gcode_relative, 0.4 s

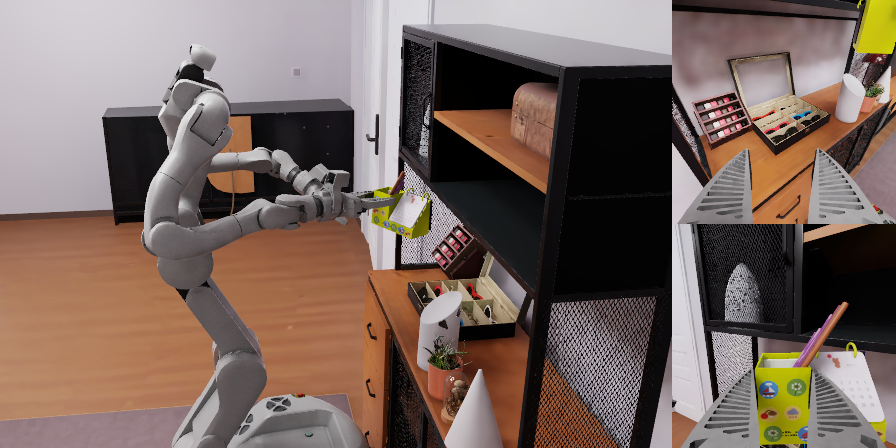R 350 -83 442, 90 43 -9, 43 -90 0, 71. L 342 256 265, 65 -60 -47, -68 -73 -1, 84. Base. Camera -207 -1864 1039, 21 91 -34, 97 -23 0

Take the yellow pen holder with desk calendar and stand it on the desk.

T1 G91 G1 X0.4 Y19.1 Z-15.4 A0.0 B0.0 C1.8 S30.5
T2 G91 G1 X-7.2 Y5.2 Z-15.6 A1.2 B1.6 C-1.0 S89.0
